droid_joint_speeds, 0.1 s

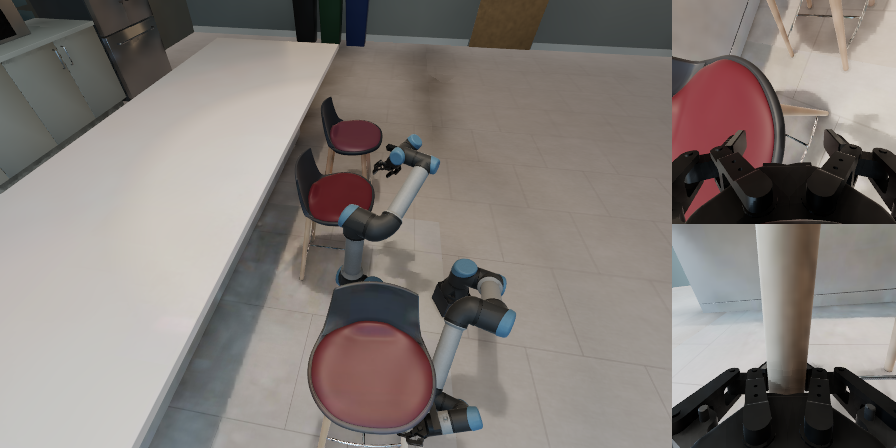R joints -41 -31 71 -188 -146 35, -590 349 309, 18 94 -30, 97 -22 -12, 15. L joints -230 -87 66 -63 -59 -47, 502 68 674, 34 40 -85, 1 -90 -43, 85. Camera -834 661 1746, 68 -17 -71, -25 -97 0

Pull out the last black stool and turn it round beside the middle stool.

[0.05, -0.01, 0.09, -0.21, 0.05, -0.16, 0.83, 0.00, 0.00, 0.00, 0.00, 0.00, 0.00, 0.00]
